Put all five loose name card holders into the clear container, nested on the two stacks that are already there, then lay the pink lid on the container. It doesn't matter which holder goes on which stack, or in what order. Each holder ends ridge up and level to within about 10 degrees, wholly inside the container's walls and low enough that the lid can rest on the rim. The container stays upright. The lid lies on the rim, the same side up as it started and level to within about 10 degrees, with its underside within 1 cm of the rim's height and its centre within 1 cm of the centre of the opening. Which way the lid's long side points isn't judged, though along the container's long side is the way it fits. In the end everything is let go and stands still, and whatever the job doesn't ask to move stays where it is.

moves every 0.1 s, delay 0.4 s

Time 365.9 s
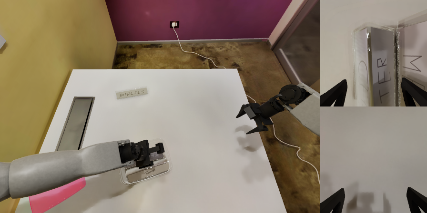C558 R585663324452587486472500596079e651605231 L481700303529593521523514404070e375602250 E500558

L482466545504499502500
L478486558505500503500
L474498566505499504500
L477499565505499503500
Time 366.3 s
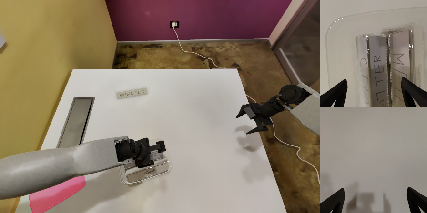C558 R585663324452587486472500596079e651605231 L481684304529594519523513403070e373596251 E500558

L481498563505500502500
L480498562505501503500
L479499563505500503495
L479497564504500503495
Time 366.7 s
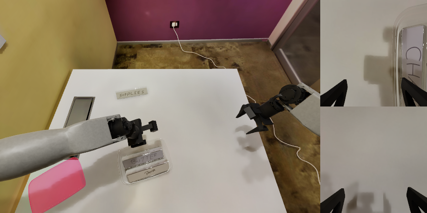C558 R585663324452587486472500596079e651605231 L472680324525593525523519405070e372591256 E500558

L480498563504500503492
L480498564505500503492e519503521
L481498562505500502492e521506521
L482500560504500502492
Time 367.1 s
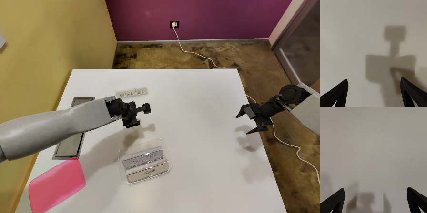C558 R585663324452587486472500596079e651605231 L462681351522593531522526406065e377590265 E500558

L482503554502500503494
L484500555503500503500
L491496543503500501500
L495496530503500501500
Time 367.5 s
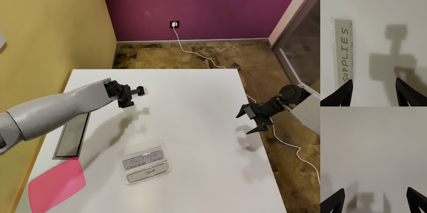C558 R585663324452587486472500596079e651605231 L454680373519591537521533408054e383590273 E500558

L501498512
L501500503
hold
L502501499
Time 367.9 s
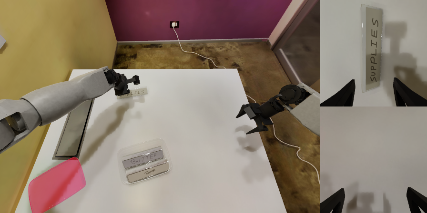C558 R585663324452587486472500596079e651605231 L447680393516590541521537410050e391590281 E500558

L502501499
L503501499
L503500499
L502499499
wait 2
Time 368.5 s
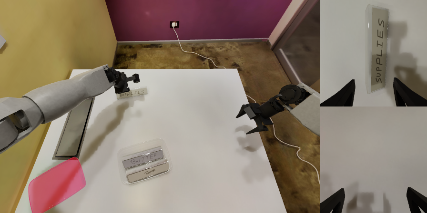C558 R585663324452587486472500596079e651605231 L447680394515590541521538410050e392591282 E500558

L502516509
L506532519500501500500
L510542521
L517543517
L515538513
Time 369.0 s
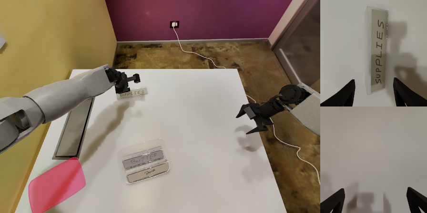C558 R585663324452587486472500596079e651605231 L447681395516590541520538410050e395592284 E500558

L510535510500501500500
L505526504
L500520500
L500510493
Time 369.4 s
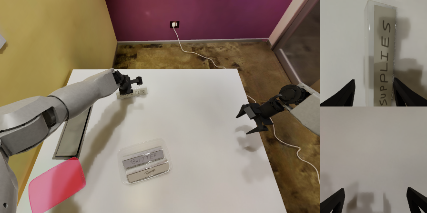C558 R585663324452587486472500596079e651605231 L449695402516590540519537409050e406598288 E500558

L501504489
L503501481
L500501476
L499502472e476504481
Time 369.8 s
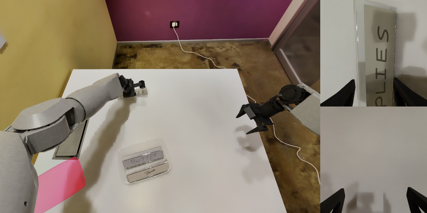C558 R585663324452587486472500596079e651605231 L451705404516590540519537409050e416603290 E500558

L499502473e478505481
L500504471
L502503472
L501501479
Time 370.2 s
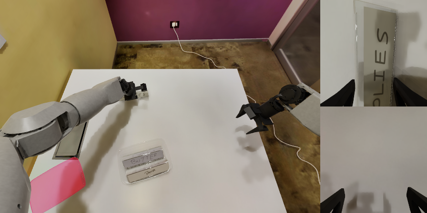C558 R585663324452587486472500596079e651605231 L453705398516590541518539409050e410603287 E500558

L499501485
L501498495491499498531
L503497502482499496531
L507498510480499496518
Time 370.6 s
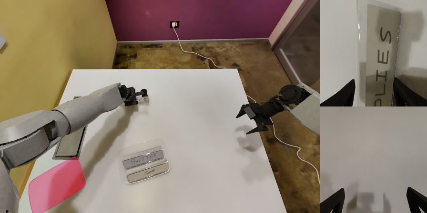C558 R585663324452587486472500596079e651605231 L455705389516590541518538409050e403604281 E500558

L514495519483500495500
L516499515486500496500
L514504510488500497500
L508507505494500498500
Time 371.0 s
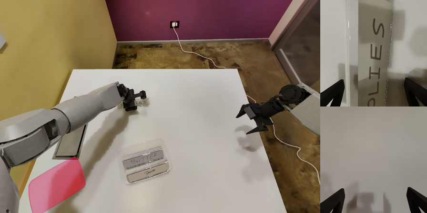C558 R585663324452587486472500596079e651605231 L453708385519596521520517404079e408604285 E500558

L505508503
L502506500
L498507499
L498507499
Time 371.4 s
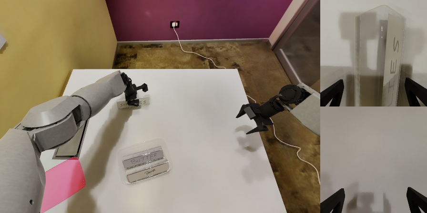C558 R585663324452587486472500596079e651605231 L458708389523597504520500402079e422604293 E500558

L500506499
L503504499
L503505499
L502505499501500500495
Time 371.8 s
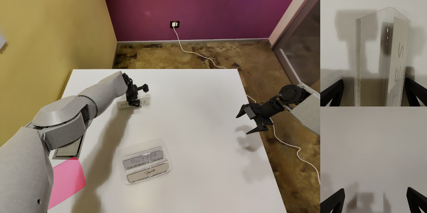C558 R585663324452587486472500596079e650605231 L457710389523597505520500402079e427605293 E500558

L502505499501500500495
L502504498500500501492
L502504496499500500492
L502503496499500500492
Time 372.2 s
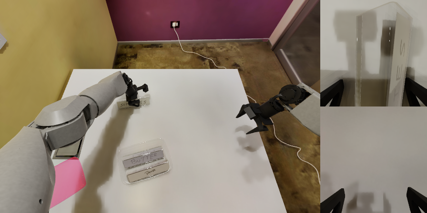C558 R585663324452587486472500596079e650605231 L458710390524597505520500402077e428605294 E500558

L502503496499500500492
L501503496499500500492
L500502495499500500492
L500502496499500500495
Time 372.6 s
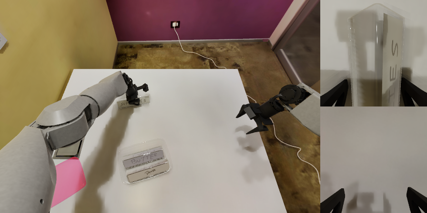C558 R585663324452587486472500596079e651605231 L458710391524597506520501402066e428605294 E500558

L500502496499500500495
L500502496499500500506
L501502496
L500502496
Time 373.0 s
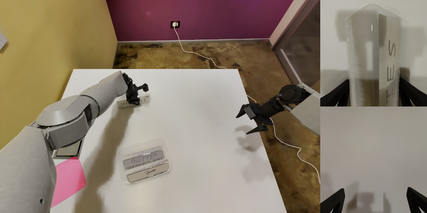C558 R585663324452587486472500596079e651605231 L458710391524597506521501402063e428605294 E500558

L500502497
L500502497
L500501497
L502501497
L501501497
L500501497
L500496497
L500491497
L500474498
L498457501
L494436506
L490419513504499500500
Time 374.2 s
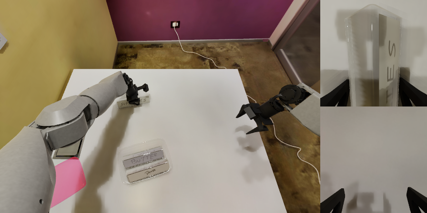C558 R585663324452587486472500596079e651605231 L459710389523597505520500402063e425604293 E500558

L493424501504498500500
L496449497504498500500
L502459479e464488481
L507468459e460494472
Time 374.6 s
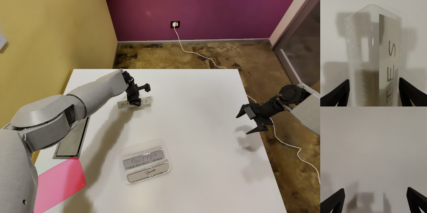C558 R585663324452587486472500596079e651605231 L460696384523597501519497402063e413599291 E500558

L513469442501499498500
L508478440
L506485438500498500500
L509489440501498500500
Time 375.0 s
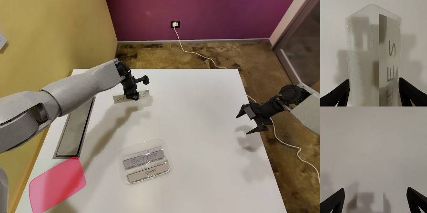C558 R585663324452587486472500596079e651605231 L462681378522597504520499402063e399593286 E500558

L512490441
L513495439501498499500
L511499439
L511503439500498500500
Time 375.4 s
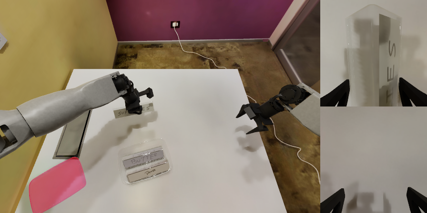C558 R585663324452587486472500596079e651605231 L468676352523597504522499402063e385593273 E500558

L512505439
L512503445501499500500
L511496458503498500500
L507492479505498500500
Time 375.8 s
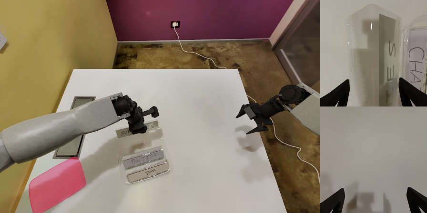C558 R585663324452587486472500596079e651605231 L475678323523597505525499403063e377595261 E500558

L505493487
L501493500
L498494505
L497494508
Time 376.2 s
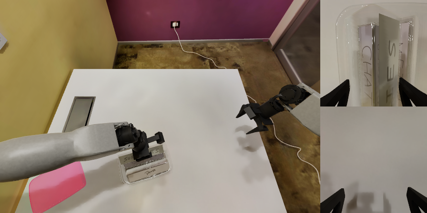C558 R585663324452587486472500596079e651605231 L479683300523597504526497403063e374592258 E500558

L497494509
L499495507
L499496505
L500497504
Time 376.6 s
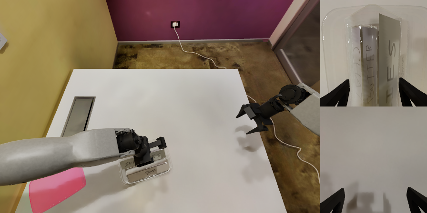C558 R585663324452587486472500596079e651605231 L481682297523597505526499403063e373592258 E500558

L500498502
L500498501
hold
hold
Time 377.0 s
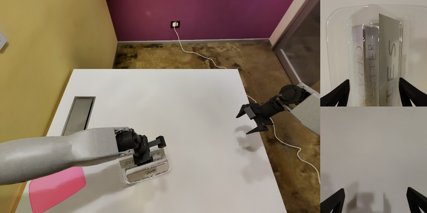C558 R585663324452587486472500596079e651605231 L480681298523597506526500404063e373591258 E500558

L502513504502501500500
L504527507505502501500
L504537506504502501500
L506538498
L504528497e509519494
L503517499e506516492
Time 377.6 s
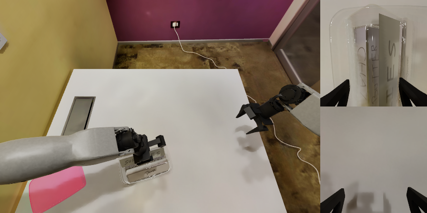C558 R585663324452587486472500596079e651605231 L480684301523597509526503404063e373592258 E500558

L502510497
L502508493
L503503497500501500514
L503502498500501500507
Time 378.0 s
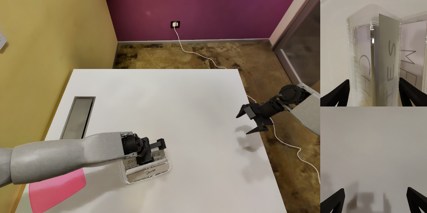C558 R585663324452587486472500596079e651605231 L480696304522597512525506403063e377598259 E500558

L503499497
L503497497e500503495
L502478496e495497493
L502461494
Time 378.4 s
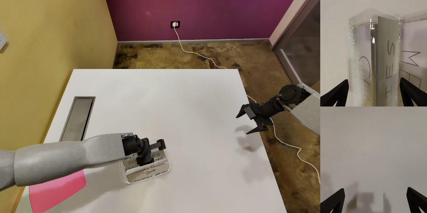C558 R585663324452587486472500596079e651605231 L480698303522597511525505403072e378600257 E500558

L487452494503500501500
L471450503509500503500
L448464508514500507500
L435476510517500508500e466460464
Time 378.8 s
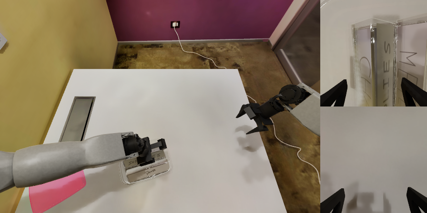C558 R585663324452587486472500596079e651605231 L481694302522597510524505403070e377599256 E500558

L427486511519499509500
L424492505518499509500e470467447
L423497504519500509500e475470445
L423502502519500509500e479472448
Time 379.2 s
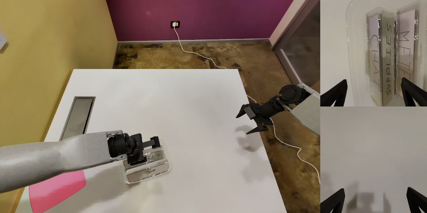C558 R585663324452587486472500596079e651605231 L470677303518596523523519404070e367587250 E500558

L422508499517499510495
L424513498516499510495
L429514502516499509492
L434514503516500508492
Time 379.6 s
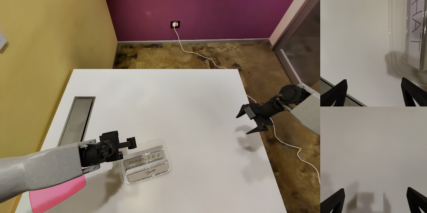C558 R585663324452587486472500596079e651605231 L441673309508585552518550416070e357575232 E500558

L437517501514500508492
L440517500513500508492
L456514500510500506492
L471511499506500504493
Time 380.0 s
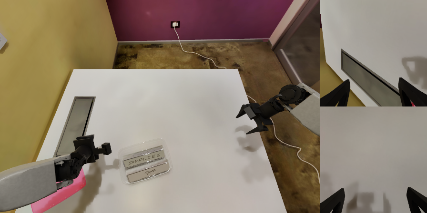C558 R585663324452587486472500596079e651605231 L413677312498569572512572432058e353568220 E500558

L489506498e501504495
L500502498e501503495
L504503495
L504507490
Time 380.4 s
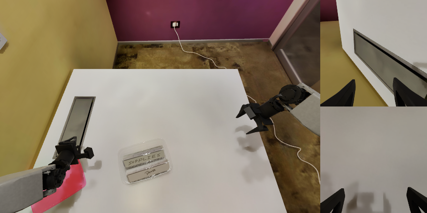C558 R585663324452587486472500596079e650605231 L395681314492557582505582443048e352567217 E500558

L503506492
L503502497
L503500500
L503499500
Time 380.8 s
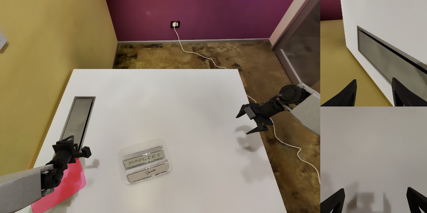C558 R585663324452587486472500596079e650605231 L392682314491555583504583445046e352568217 E500558

hold
hold
hold
hold
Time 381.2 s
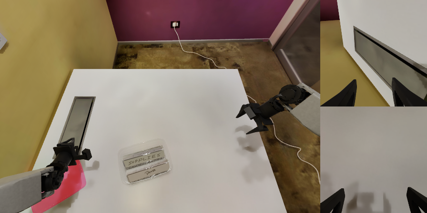C558 R585663324452587486472500596079e650605231 L393683313491556582505583444046e352568216 E500558

B497500506
B492500512
B488501517
B485501518
B483501519
B483502519
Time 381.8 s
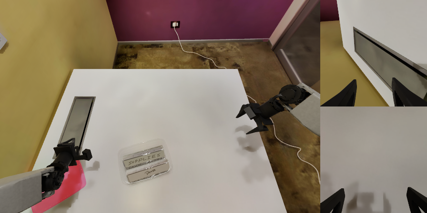C558 R585663324452587486472500596079e650605232 L393682313492556583505583444046e352568215 E500558

B482502519
B482502519
B482502519
B483502518
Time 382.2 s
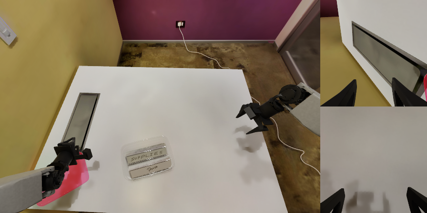C558 R590661324452587486471500596079e656603232 L399680311491556583505583445046e359566214 E500558

B483503518
B483503519
B483503519
B482503519
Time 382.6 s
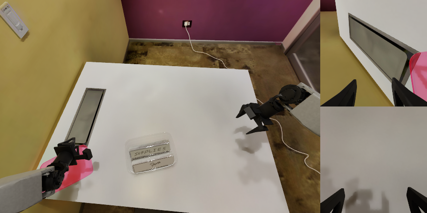C558 R588660325452587486471500596079e654602233 L397680313491556583505583444046e357565215 E500558

B482502519
B482502519
B483502518
B483502518
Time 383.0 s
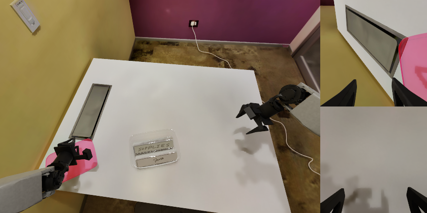C558 R589664327452587486472500596079e654606234 L397684317492556583504583444046e356570220 E500558

B483502519
B483502519
B482502519
B482502519
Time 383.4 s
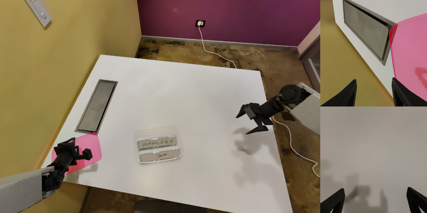C558 R585664322452587485470500595079e652605230 L394683308490556582506583445046e354569210 E500558

B482502519
B482501519
B487501513
B491500507
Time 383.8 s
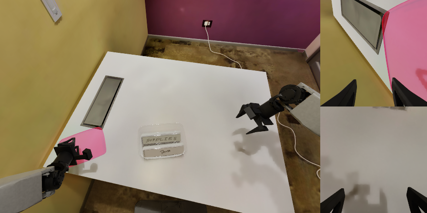C559 R588667324452587486471500596079e655609232 L397687311491556582505583444046e357572213 E500558

hold
hold
hold
hold
